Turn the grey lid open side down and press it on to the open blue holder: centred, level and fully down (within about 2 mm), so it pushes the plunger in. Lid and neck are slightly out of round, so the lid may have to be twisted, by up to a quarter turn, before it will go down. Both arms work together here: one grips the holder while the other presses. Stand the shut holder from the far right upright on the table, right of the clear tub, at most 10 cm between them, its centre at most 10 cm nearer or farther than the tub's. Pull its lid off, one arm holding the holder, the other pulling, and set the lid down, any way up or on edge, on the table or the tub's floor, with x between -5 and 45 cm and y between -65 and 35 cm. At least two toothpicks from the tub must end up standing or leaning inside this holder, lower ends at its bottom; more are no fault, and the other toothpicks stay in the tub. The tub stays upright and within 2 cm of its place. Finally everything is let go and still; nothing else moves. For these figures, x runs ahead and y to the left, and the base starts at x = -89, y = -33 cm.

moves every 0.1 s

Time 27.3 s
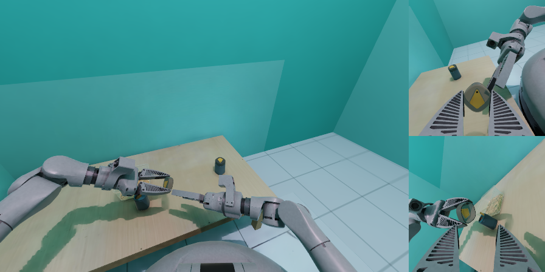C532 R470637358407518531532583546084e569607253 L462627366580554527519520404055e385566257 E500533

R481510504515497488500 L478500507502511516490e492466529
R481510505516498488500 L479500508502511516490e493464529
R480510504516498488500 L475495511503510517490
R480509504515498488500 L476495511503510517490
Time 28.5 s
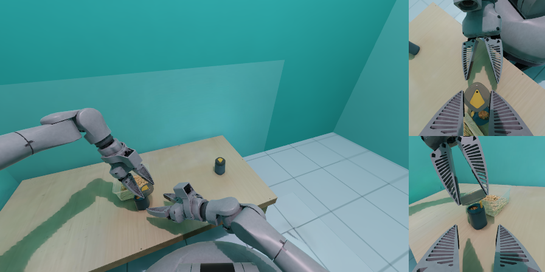C532 R446653361419543540550516585084e565607256 L438636366531595498458512410055e387534287 E500533

R481507504514498490500 L484486517505510514490
R487503504509499494500 L491489513504507509490
R494499504503500498500 L492490512503506508490
R498498503 L489498506501507510490
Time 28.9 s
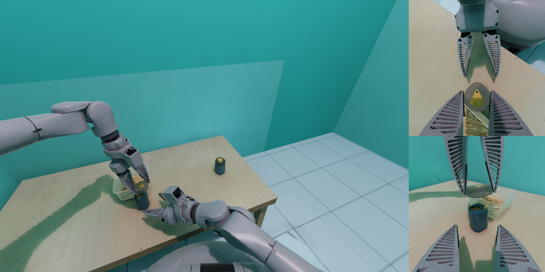C532 R442654362421544543550504587084e563607258 L433636368516599497447506415055e389527292 E500533

L491494509503507509490
L496492510503504505490
L497497504501503504490
L494499503501504505490
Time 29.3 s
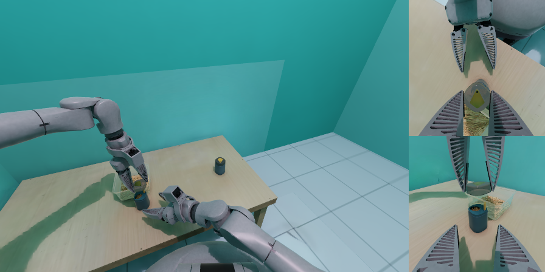C532 R441654362422544543550504587084e563607258 L430635369507600498442503419055e391523295 E500533

L494498505501504505490
L495499504501504505490e507487508
L495498504501504506490e507486508
L497493509502504505490
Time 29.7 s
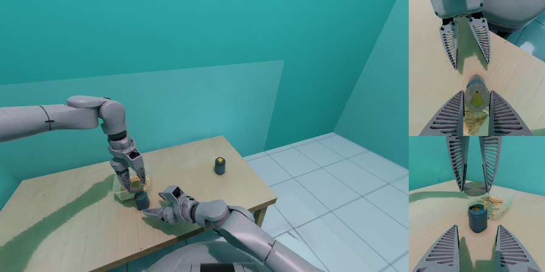C532 R441654362422545543550504587084e563607258 L428636369499600498437498423055e394519298 E500533

L500495507502502502490
L499499502
hold
hold
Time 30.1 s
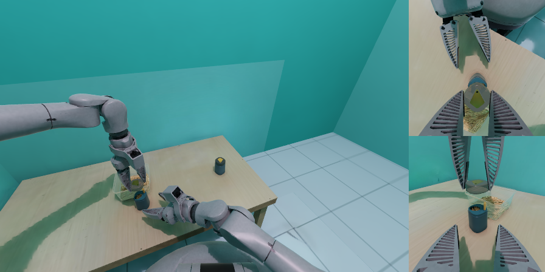C532 R441654362422545543550503587084e562607258 L428635370498600499436498423055e394519298 E500533

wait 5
R495503503 L500504501500499500506
R490506505 L500508501
R481509511501499500500 L499511500
R476510514 L499510500e505494505
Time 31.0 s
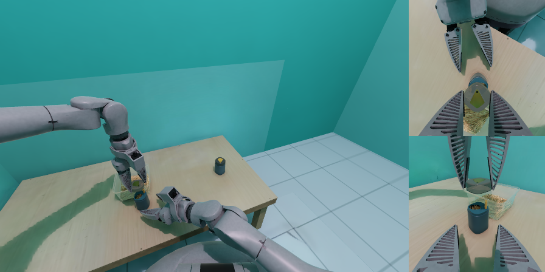C532 R437658365422546543549503587084e558606261 L427639370497600499436497423055e394519299 E500533

R481505512 L499507500e506490505
R483503510 L503498506
R485504509 L503500504
R486503508 L502504500
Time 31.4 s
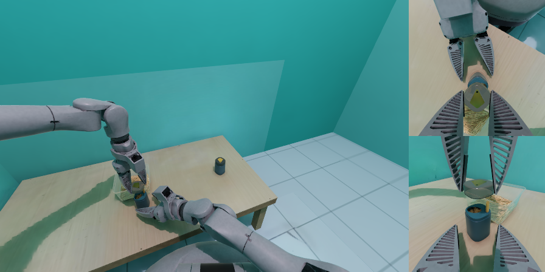C532 R430661368422545543549503587084e551604265 L427640371497600500436498423055e396517300 E500533

R488502507 L501505499e504493503
R492501505 L501504499e505490504
R493500504 L503497505
R494500504 L503499504
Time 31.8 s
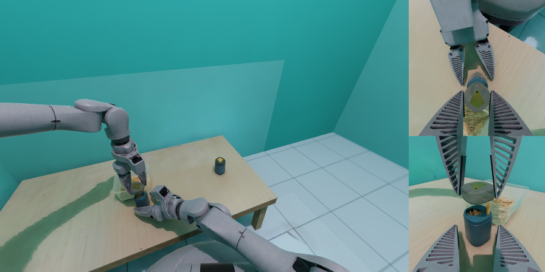C532 R427663370422545543549503587084e548602267 L427641371497600500436498423055e398515302 E500533

R494500504 L502503500500499499500
R494500504 L502503499e504493503
R494501503 L501504498e506491504
R494500503 L502498505
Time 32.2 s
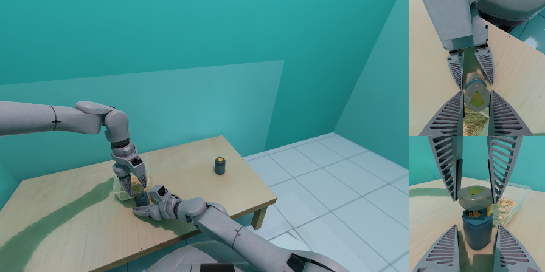C532 R425664371422545543549503587084e545601269 L427643370497600499437498423055e399514303 E500533

R496499502 L503498504
R498498501501500500495 L502500500
R499498501501500500495
R499498501501500500492
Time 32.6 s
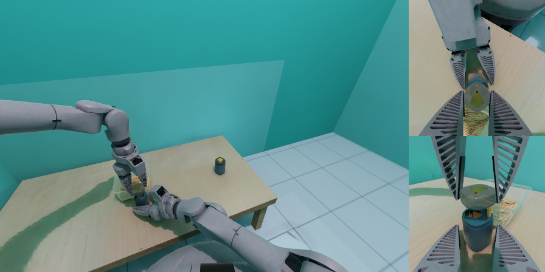C532 R425664372422545543549502587078e544601269 L427643371498600500437498423055e399513303 E500533

R499498500500500500492
R499498500500500501492
R499498500500500501492
R500499500500500500492
